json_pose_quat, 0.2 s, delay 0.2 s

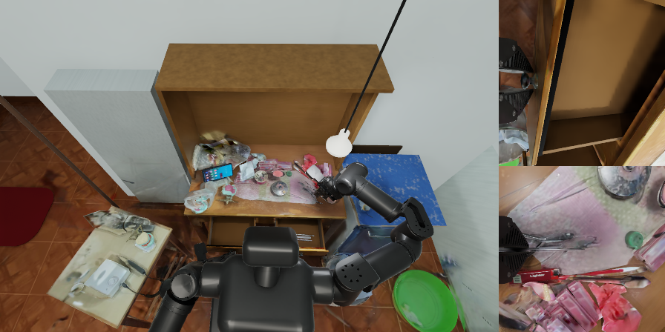R 475 -274 59, 35 5 -94, 66 -72 20, 4. L 189 147 -72, 49 -50 -71, 0 -82 58, 20. Camera -128 31 1230, 54 3 -84, 3 -100 -2
{"right": {"position": [0.475, -0.274, 0.059], "rotation": [0.043, 0.913, 0.368, 0.172], "gripper": 0.004}, "left": {"position": [0.189, 0.147, -0.072], "rotation": [0.292, 0.922, 0.078, 0.244], "gripper": 0.020}}

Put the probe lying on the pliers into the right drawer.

{"right": {"position": [0.447, -0.260, 0.058], "rotation": [0.027, 0.895, 0.414, 0.161], "gripper": 0.000}, "left": {"gripper": 0.006}}
